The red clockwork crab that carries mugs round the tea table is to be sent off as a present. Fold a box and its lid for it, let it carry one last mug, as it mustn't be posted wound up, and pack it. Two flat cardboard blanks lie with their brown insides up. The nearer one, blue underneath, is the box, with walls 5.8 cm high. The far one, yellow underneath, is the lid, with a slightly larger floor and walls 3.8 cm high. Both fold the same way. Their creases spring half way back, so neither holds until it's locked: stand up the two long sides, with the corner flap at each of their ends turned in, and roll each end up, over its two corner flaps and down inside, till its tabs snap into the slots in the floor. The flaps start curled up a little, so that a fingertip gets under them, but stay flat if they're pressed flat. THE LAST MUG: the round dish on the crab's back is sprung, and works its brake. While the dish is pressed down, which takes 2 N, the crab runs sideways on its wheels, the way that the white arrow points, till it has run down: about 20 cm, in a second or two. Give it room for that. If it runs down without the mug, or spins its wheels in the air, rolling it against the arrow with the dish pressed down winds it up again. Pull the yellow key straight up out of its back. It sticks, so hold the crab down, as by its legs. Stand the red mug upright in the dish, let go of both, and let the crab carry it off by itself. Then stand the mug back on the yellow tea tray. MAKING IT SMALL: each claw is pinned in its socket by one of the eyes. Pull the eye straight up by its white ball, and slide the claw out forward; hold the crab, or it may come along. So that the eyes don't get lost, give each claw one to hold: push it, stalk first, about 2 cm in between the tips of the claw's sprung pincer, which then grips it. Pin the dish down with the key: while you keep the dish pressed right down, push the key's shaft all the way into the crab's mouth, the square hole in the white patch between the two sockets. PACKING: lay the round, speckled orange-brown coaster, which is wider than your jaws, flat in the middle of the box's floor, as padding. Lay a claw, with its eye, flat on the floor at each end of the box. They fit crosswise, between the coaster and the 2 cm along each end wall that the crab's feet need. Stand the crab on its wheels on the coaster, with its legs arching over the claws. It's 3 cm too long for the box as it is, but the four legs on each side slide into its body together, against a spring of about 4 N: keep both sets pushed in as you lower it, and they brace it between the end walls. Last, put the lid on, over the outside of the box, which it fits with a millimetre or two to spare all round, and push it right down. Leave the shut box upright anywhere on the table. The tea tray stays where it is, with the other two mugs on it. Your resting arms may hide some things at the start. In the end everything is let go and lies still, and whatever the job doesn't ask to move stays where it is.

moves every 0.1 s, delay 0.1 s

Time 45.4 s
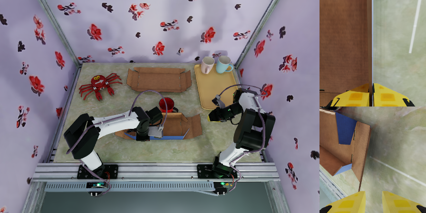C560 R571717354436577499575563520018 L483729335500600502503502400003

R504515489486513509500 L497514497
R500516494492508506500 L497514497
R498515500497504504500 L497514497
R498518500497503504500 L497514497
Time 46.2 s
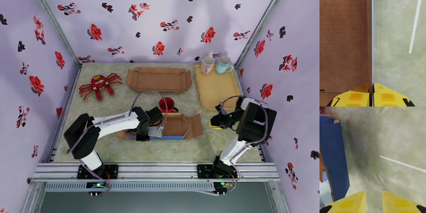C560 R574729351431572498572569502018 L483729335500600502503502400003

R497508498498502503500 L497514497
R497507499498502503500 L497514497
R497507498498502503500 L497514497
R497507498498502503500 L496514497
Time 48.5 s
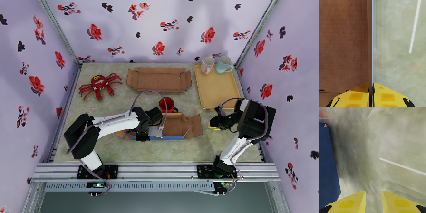C560 R574734352430572500572570502018 L483729335500600502503502400003

R498498496497500501500 L497514497
R498497496 L497514497
R498497496 L497514497
R498497496 L496514497
R498497496 L496514497
R498497496 L497514497
R499498496 L497514497
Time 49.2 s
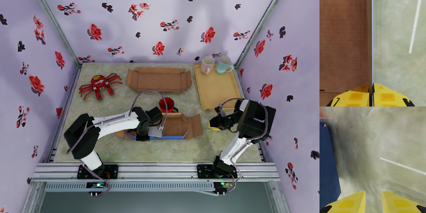C560 R574734352430571499571570501018 L483729335500600502503502400003

R499498497 L497514497
R500499498 L497514497
R500499499 L496514497
L497514497
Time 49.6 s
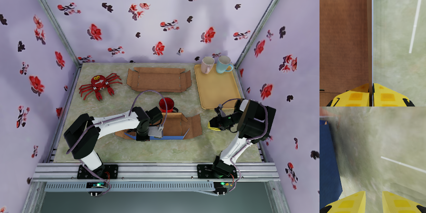C560 R574734351429571498571571500018 L483729335500600502503502400003

L497514497
R491503499500500494500 L497514497
R483508499500500488500 L497514497
R477503500501500492500 L497514497
R480495507505501496500 L497514497
R488486513507503500513 L497514497
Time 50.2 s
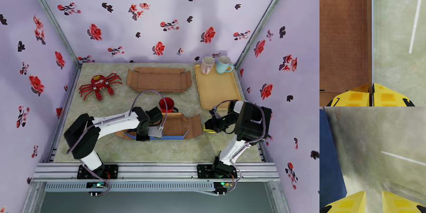C560 R566734348432573492573568498018 L483729335500600502503502400003

R488479512507503504513 L496514497
R483475510507501503516 L497514497
R478473508506501502510 L497514497
R473476507505501502509 L496514497
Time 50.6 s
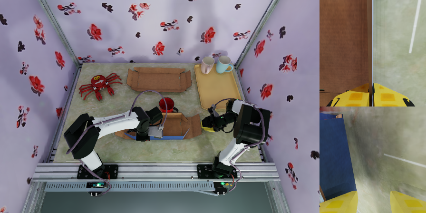C560 R563731349430571495571570497037 L483729335500600502503502400003

R470481506504501503505 L497514497
R469487505503502503506 L497514497
R469491506504502503500 L496514497
R469493509506503502500 L497514497
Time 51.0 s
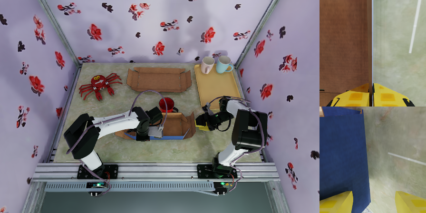C560 R554726348428569493570572497045 L483729335500600502503502400003

R469494512507503501500 L497514497
R468494513508503501500 L497514497
R467494514508503501500 L497514497
R467494515509503501500 L497514497
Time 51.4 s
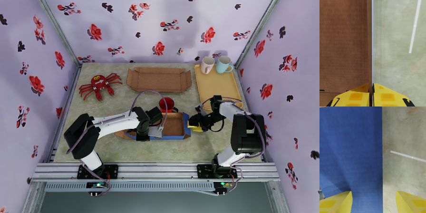C560 R543726347429570492570571496046 L483729335500600502503502400003

R467495515509503500500 L497514497
R471497515509503495500 L497514497
R475498515509503490500 L497514497
R485501517510503483500 L496514497
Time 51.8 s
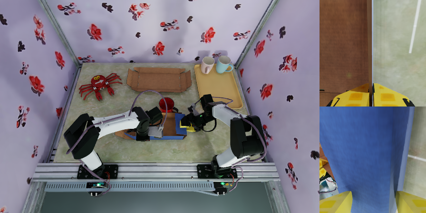C560 R534726346430571491571570496046 L483729335500600502503502400003

R492501518510502478500 L497514497
R496502518510502476495 L497514497
R497503518511501475495 L497514497
R498504518510501475494 L497514497
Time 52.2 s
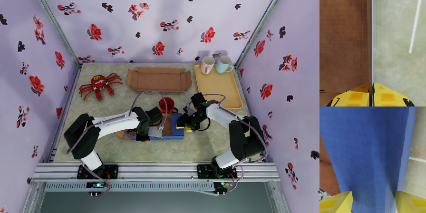C560 R532728346449586491586551497043 L483729335500600502503502400003

R498506518509501475500 L497514497
R499507518509501475494 L497514497
R500508517509501475500 L497514497
R502507517509501475492 L497514497
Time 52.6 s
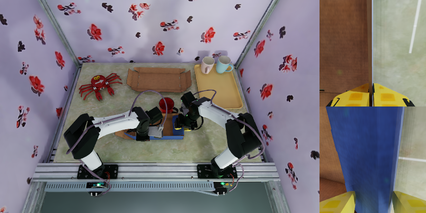C560 R532730346470595491595530499038 L483729335500600502503502400003

R502507518509501475494 L497514497
R504505518509502481474 L497514497
R506503518509502487476 L497514497
R505501518509501493487 L497514497
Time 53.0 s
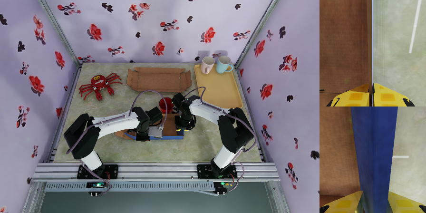C560 R535732346494599491600506501016 L483729335500600502503502400003

R501501518509500496500 L497514497
R503501518509500495500 L497514497
R503501518509500495500 L497514497
R503501518509500495490 L497514497
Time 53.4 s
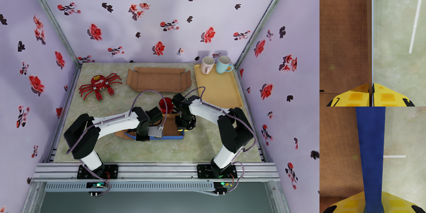C560 R536732346496600491600504501011 L483729335500600502503502400003

R503501518509501495490 L497514497
R502501518508501496492 L496514497498499502500
R501501517508500498492 L496514497498499502500
R501501517508500498492 L496514496498499502500
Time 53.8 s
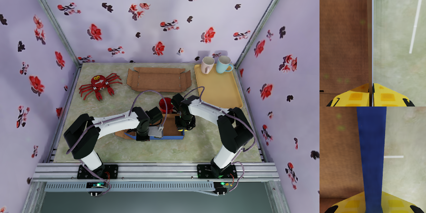C560 R536732346499600492600502501009 L483729335500600503503503400003

R501501517508500498492 L496514496498499502500
R501501517508500498492 L496514496498499502500
R501501517508500498492 L496514497498500502500
R501501517508500498492 L496514497498499502500
R501501517508500498492 L496514497498499502500
R501501517508500498492 L496514496498500502500
R501501516507500498492 L496514496497499502500
R501501515507500498492 L496514496498499502500
R501501515507500498492 L496514496498500502500
R501501515507500498492 L496514496498500502500
R501501515508500498492 L496514496497499502500
R501501515508500498492 L496514496497499502500
R501501515507500498492 L496514496498500502500
R501501515507500498492 L496514496498500502500
R501501515507500498492 L496514496497499502500
R501501515507500498492 L496514496497499502500
R501504511506500498492 L496511496498500502500
R500508508504500499492 L496508496498500502500
R500508508504500499492 L496508496497499502524
R500507508504500499492 L496508496497499502524
R500507508504500499492 L496507496497500502514
R501507508504500499492 L495507496497500503500
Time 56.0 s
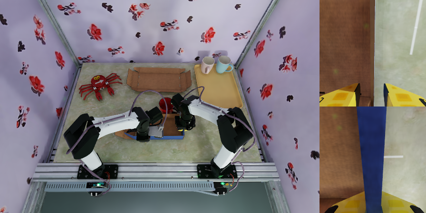C560 R536732346499600492600501501009 L484729336501600503503503400026

R500507508504500499492 L495507496497500503500
R500507508504500499492 L495507496497500503500
R500507508504500499492 L495492495497500503500
R500507508504500499492 L495477495497500503500
R500507508504500499492 L495475496497500503500
R500507508504500499492 L490465498498500499507
R500507508504500499492 L480461497498500496507
